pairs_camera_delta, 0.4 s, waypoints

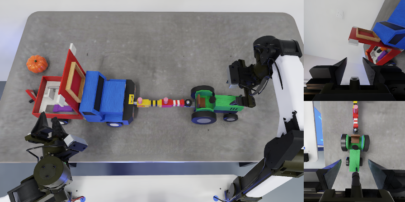R 275 -29 742, -28 38 88, 3 -91 41, 80. L -296 50 615, -34 -83 44, 27 36 89, 48. Camera 835, 1 -41 -91

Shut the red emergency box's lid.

R: position x=+0 y=+0 z=+0 | L: position x=+36 y=-8 z=-11 rotation rx=+0.7 ry=-6.9 rz=+16.8 grip=+1
